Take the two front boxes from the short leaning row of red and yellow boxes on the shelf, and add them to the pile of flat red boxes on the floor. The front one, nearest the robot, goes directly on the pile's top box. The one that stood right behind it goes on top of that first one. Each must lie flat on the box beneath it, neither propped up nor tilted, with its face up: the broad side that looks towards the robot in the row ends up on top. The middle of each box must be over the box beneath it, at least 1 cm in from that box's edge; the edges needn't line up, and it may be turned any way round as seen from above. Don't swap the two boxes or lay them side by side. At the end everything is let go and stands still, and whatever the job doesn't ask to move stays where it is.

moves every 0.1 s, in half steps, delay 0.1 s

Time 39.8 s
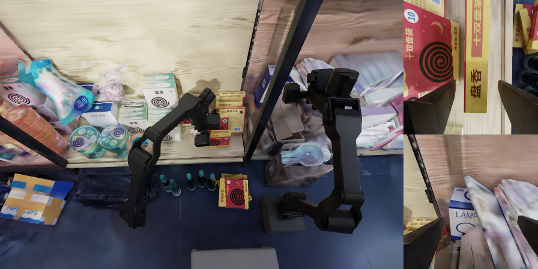C560 R583635380494541591600499507087 L499703366526597503501503400050

L494508503496500504500
L494508503
L496508502496500502500
L496506502498500502460
L498502500498500502460
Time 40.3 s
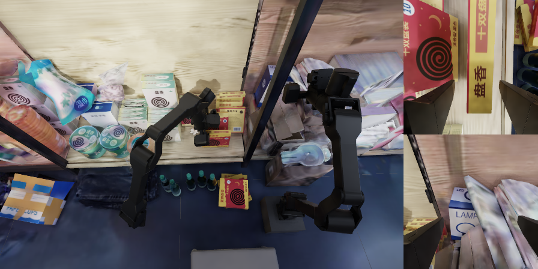C560 R583635380494541591600499507087 L498705366523597501501500400045

L500500500500500500473
L500500500500500500493
hold
hold
hold
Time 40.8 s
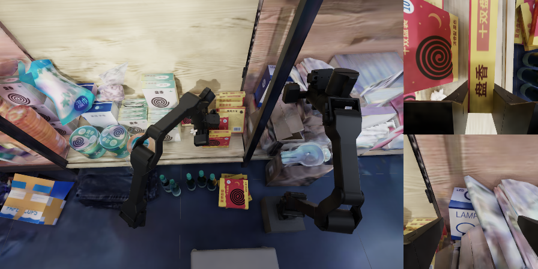C560 R583635380494541591600499507087 L497705366523597500501500400015

L498498500500500500505
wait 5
L501482494500496496500
L505466487499492494500
L507458475498484486500
L510458463498476480500
L510462448497470474500
L509464443497468472500
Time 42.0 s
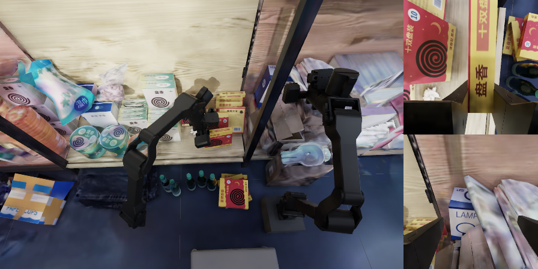C560 R583635380494541591600499507087 L499697360532595502513498401015

L509466437496468470500
L506466435496466470500
L504470433494466468500
L504474433494466468500
L504478435492468469500
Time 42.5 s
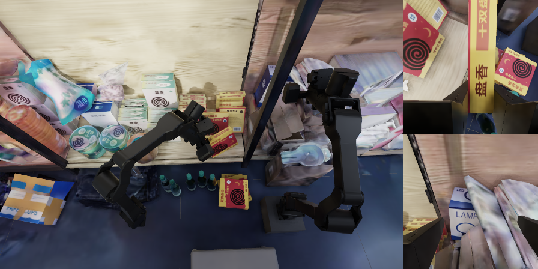C560 R583635380494541591600499507087 L500688343554583514542487410015

L504484435490470469500
L507490437488470467500
L509498439488470467500
L511504440484472468500
L513508442482474468500
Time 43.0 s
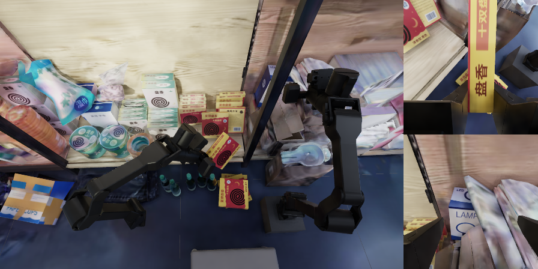C560 R583635380494541591600499507087 L502686328568570522557468424015

L518512446478474468500
L522520445476476469500
L526524449474478469500
L528528450472480469500
L534532450470482471500
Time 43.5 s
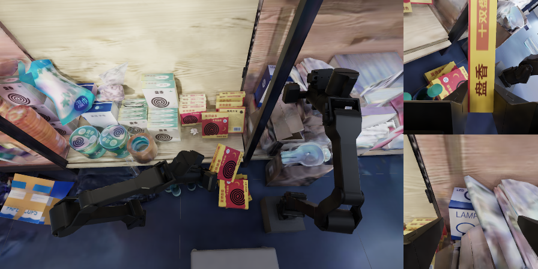C560 R583635380494541591600499507087 L507691314579555526560441446015

L538534449468482471500
L540540449467484474500
L543544451465484476500
L545548450465484476500
L545552452465484476500
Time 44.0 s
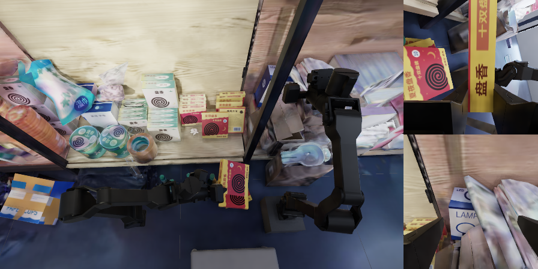C560 R583635380494541591600499507087 L517701301586545525550418474015

L539552459467486478500
L536550464469488479500
L527544475476488481500
L523538477480490482500
L514530484484492486500
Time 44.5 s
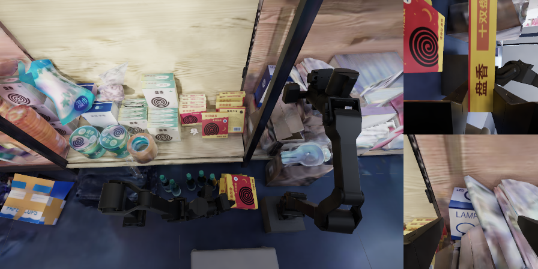C560 R583635380494541591600499507087 L526714292590535526536407501015

L511522489487494489500
L505510493493498495500
hold
hold
hold
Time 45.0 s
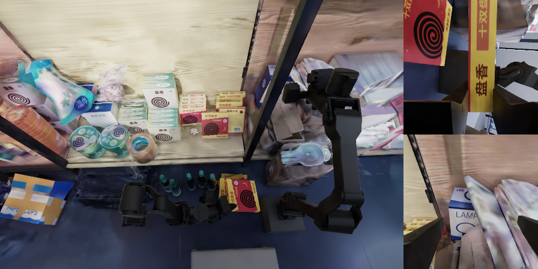C560 R583635380494541591600499507087 L527718290591532526531405509015

L500512502
L500524502
L498524500
L498522500
L498522500
L498524500
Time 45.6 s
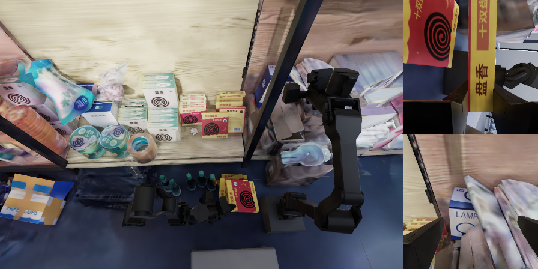C560 R583635380494541591600499507087 L527723290591532527531405509015

L498514500
L498514500
L500514500
L498516502500500502500
L500508500
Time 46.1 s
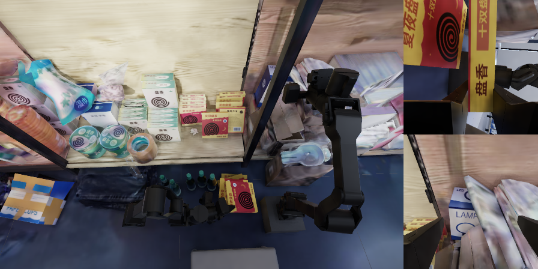C560 R583635380494541591600499507087 L527727291591532527531405509015

L500508500
L500510500
L502506500
L500502498500500500521
L500500502500500500521
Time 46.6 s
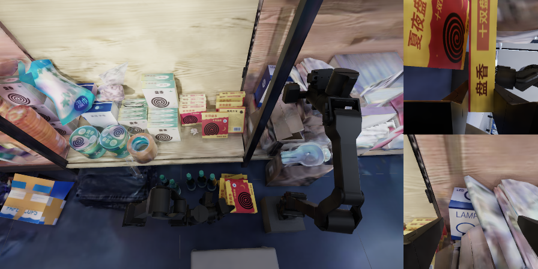C560 R583635380494541591600499507087 L527729291591533527531405509020

L500500500500500502512
hold
hold
hold
hold
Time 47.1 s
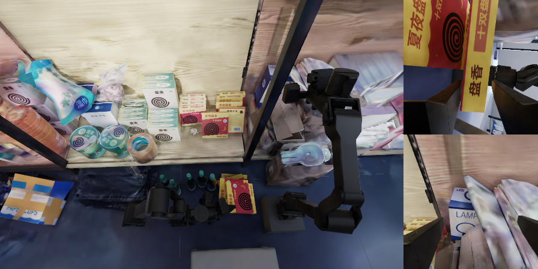C560 R583635380494541591600499507087 L527729291591533527532406509035

hold
L500504500498500502521
L502506502498500504521
L502508502499500506527
L502510502499500506514
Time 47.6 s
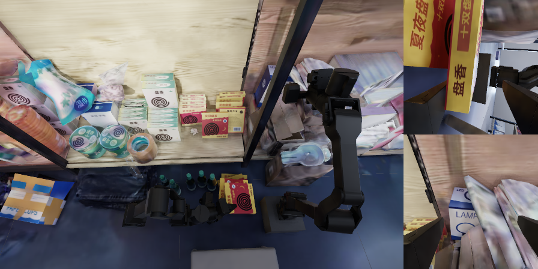C560 R583635380494541591600499507087 L527730291590535527534406509063

L502512500497500506508
L502510500497500506500
L504508500497500506514
L504508502499500506513
L504510500499500508505
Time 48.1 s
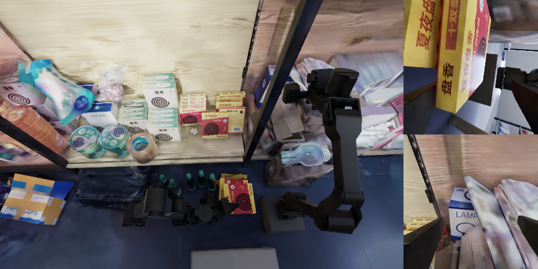C560 R583635380494541591600499507087 L527732291588540526539409511084

L502508502499500506500
L502508500497500506500
L502508502497500506500
L502506502
hold
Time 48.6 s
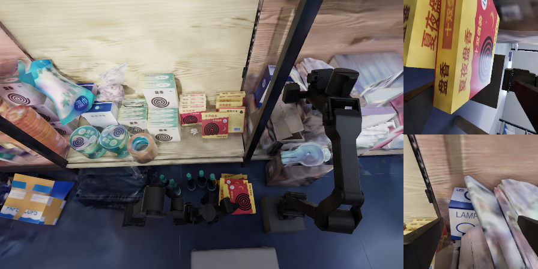C560 R583635380494541591600499507087 L528734291585546525545411512085

hold
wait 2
L494500497
L487500495
L477498493500500504500
L473496493
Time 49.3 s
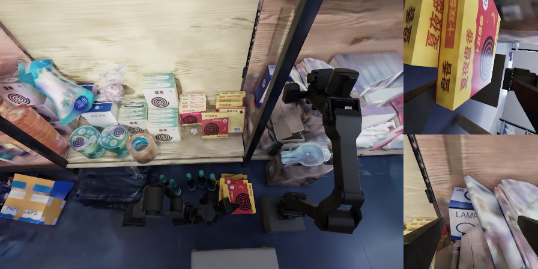C560 R583635380494541591600499507087 L527734291585546525544411512085

L471496491499500506500
L471496491497500506500
L479498494
L483492496
L485482494
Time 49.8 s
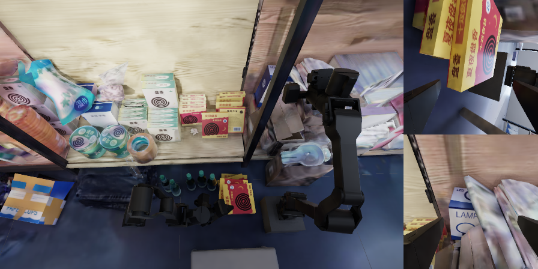C560 R583635380494541591600499507087 L521732289584549524547413513085

L483476494
L481478496
L481480496
L486484498500498502500
L486484498
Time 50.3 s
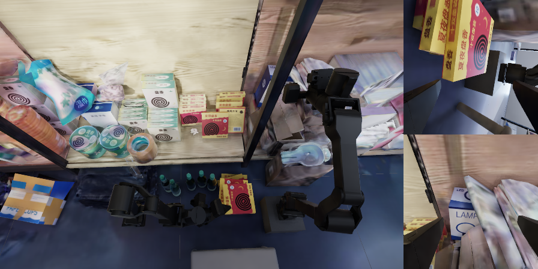C560 R583635380494541591600499507087 L517726287584549524547413513085

L484478498
L482476498
L483480496
L490490499
L496498498
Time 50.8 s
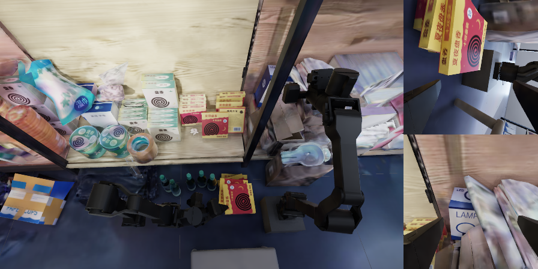C560 R583635380494541591600499507087 L514721287583550525548413513085

hold
hold
hold
hold
hold
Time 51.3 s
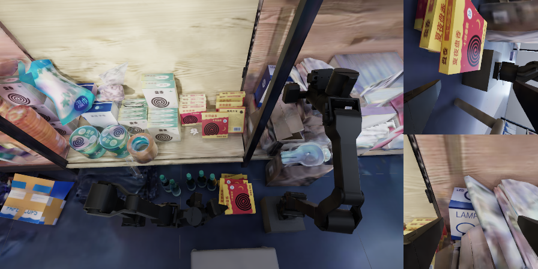C560 R583635380494541591600499507087 L514721287583550525548413513085

hold
hold
hold
hold
hold
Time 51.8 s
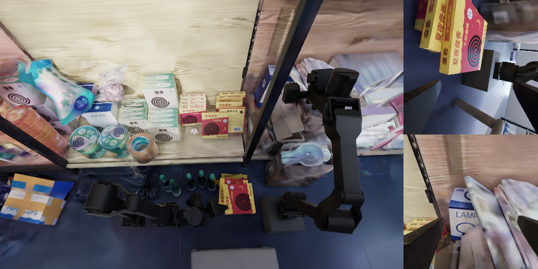C560 R583635380494541591600499507087 L514721287583550525548413514085

hold
hold
hold
hold
hold
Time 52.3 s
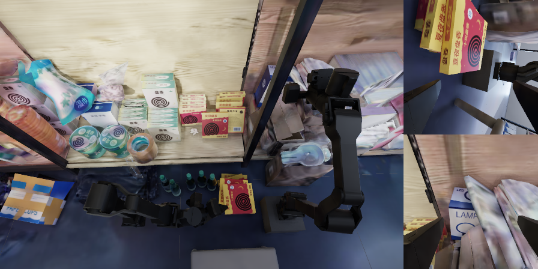C560 R583635380494541591600499507087 L514721287583550525548413514085

done
